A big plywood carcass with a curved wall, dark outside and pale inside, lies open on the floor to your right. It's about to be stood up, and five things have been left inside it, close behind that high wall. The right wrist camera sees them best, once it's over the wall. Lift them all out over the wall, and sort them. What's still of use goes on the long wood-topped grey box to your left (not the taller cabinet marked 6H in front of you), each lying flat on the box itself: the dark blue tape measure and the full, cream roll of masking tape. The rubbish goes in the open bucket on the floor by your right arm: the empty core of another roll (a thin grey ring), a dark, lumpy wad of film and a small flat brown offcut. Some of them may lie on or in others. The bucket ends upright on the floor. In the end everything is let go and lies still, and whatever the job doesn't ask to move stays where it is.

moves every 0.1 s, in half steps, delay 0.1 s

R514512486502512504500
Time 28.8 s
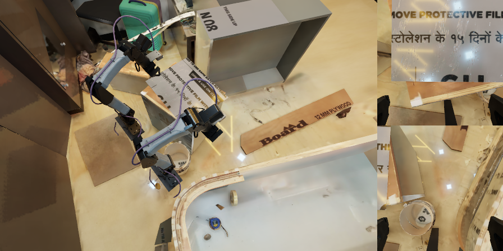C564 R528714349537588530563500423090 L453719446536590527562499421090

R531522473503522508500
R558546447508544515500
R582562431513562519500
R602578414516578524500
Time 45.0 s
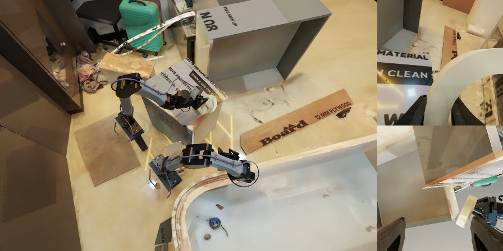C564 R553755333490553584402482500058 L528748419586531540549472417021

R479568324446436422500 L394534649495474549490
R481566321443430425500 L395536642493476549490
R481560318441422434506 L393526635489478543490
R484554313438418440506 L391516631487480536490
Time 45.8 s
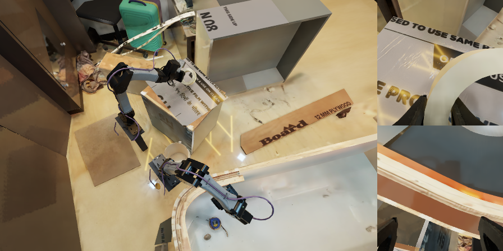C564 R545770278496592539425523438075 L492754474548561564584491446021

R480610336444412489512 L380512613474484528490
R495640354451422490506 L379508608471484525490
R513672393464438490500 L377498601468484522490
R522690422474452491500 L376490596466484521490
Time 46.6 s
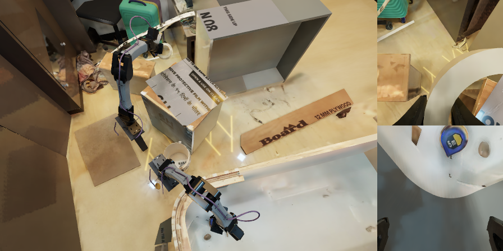C564 R542816250491599507471504404088 L448748521515577562598499478021

R546676442485488484500 L357606526455484506490
R545668444485490484500 L363614519458484503490
R533646455488492487500 L369622512462484499490
R522628468489494491500 L374624509466484497490
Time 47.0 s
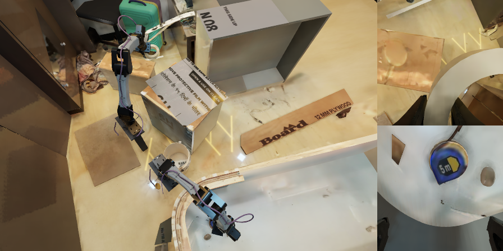C564 R546844245495600503477502403088 L421764531503587549600500493021

R513594479492496494500 L384624506470484495490
R509570484494498495500 L392624510473486495490
R505542488495498496500 L426614513478492495490
R503526490 L454606514481496494490
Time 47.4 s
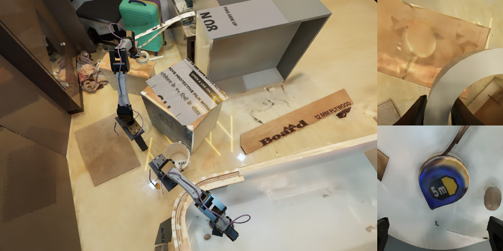C564 R548858243497600501478500402088 L401782535498592539600501505021

R500518494 L486582507485502493490
R498516496 L507562504490504494490
R495518496 L515532492491506492490
R494518498 L515512492492504494490
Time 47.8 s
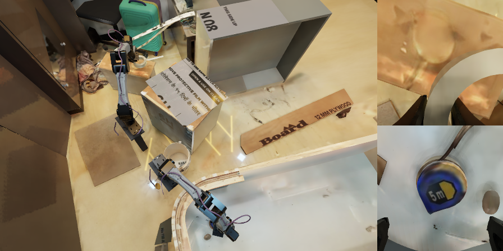C564 R549859242498600500478500402088 L393797538496594535600501509021

R494516498 L515502492494504495490
R496512499 L516502490494504495490
R498506499 L514510483491504495490
L514510483491504495490
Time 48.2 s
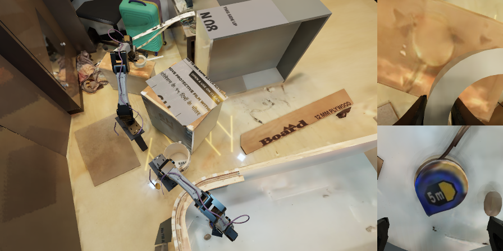C564 R548861242498600500479499402088 L393797539496593535600500509021

L513510482491504495490
L510510485493504496490
L508508491494502498490
L505506494
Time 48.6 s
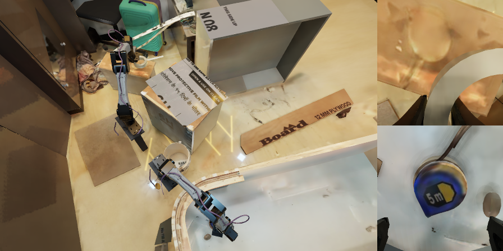C564 R548861242499600499479499402088 L394798538499595533600499508021

L504504498
hold
L500496503
L500496503
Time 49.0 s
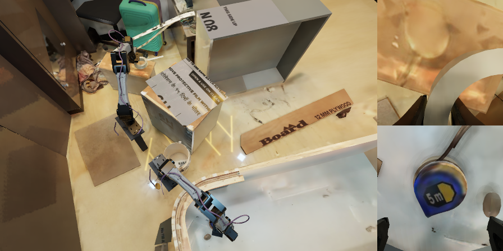C564 R548861242499600499479499402088 L395799537499595531600498508021

L499498502
L499498502
L497498503
L499498502
L499498502
hold
R501502498499490502500 L498508509
R501504498499480502500 L497520516
R501510498497466500500 L495538525
R499518502499456502500 L493558523
R496544505499460502500 L494566516
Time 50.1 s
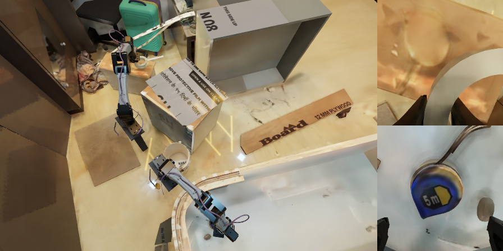C564 R549861240499600498488498401088 L394801541499594533600498507021

R499564504499468502500 L494564508
R499574504499480502500 L495554503
R496572505500488503500 L495546503
R496554505500492500500 L495540506
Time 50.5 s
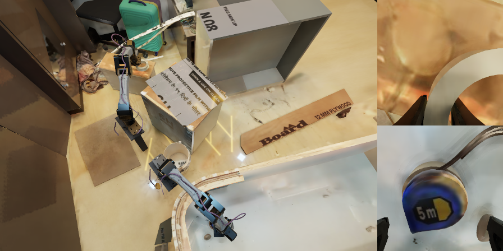C564 R548871240499600497502497400088 L394812542499595531600498507021

R499538504 L495538506
R499528504 L495534506
R504526501 L495530506
R500518503 L493520505
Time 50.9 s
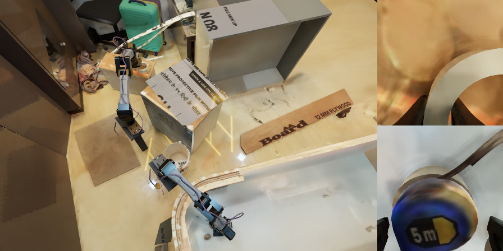C564 R548877240499600496504496400088 L394818542499595531600498507021

R495512509 L495512503
R495506509 L495506503
R495504509 L495502503
R495504509 L496504502
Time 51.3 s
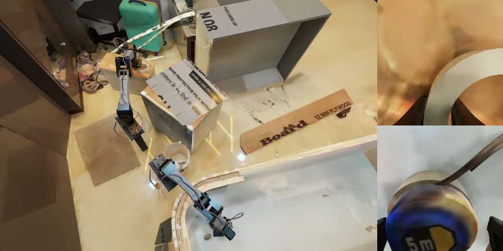C564 R549878239500600496504496400088 L394819542499595531600498507021

R495504509 L494504500
R495504509 L497504500
R495504509 L497504500
R495504506 L498504499
R496504505
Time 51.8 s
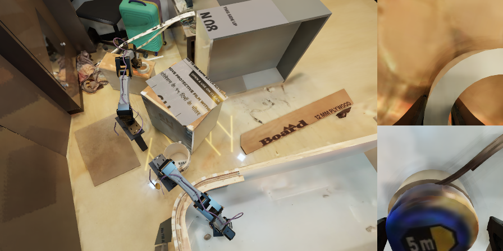C564 R548879240500600496504496400088 L394819542499595531600498507021

R496502505
hold
hold
hold
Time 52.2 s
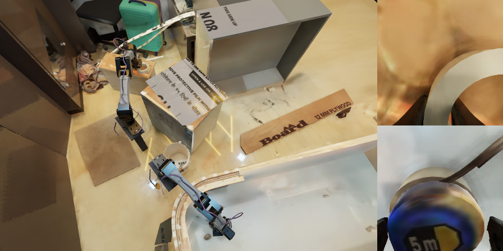C564 R548879240499600497505497400088 L394820542499595531600498507021

hold
R503498500500500500460 L500500500500500500522
R503498500500500500460 L500500500500500500522
R503498500500500500460 L500500500500500500519
R503498500500502500460
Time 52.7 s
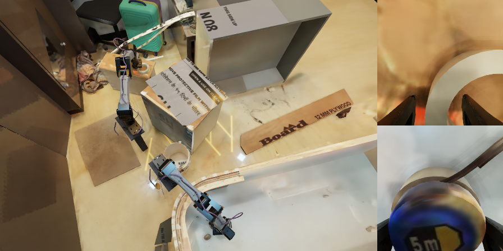C564 R548879240499600497505497400076 L394820542499595532600498507042

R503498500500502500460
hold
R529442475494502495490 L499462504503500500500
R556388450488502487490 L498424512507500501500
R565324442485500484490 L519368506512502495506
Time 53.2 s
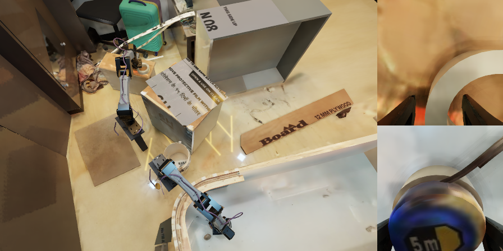C564 R547878241498600498505498400076 L394820542499595531600498507042

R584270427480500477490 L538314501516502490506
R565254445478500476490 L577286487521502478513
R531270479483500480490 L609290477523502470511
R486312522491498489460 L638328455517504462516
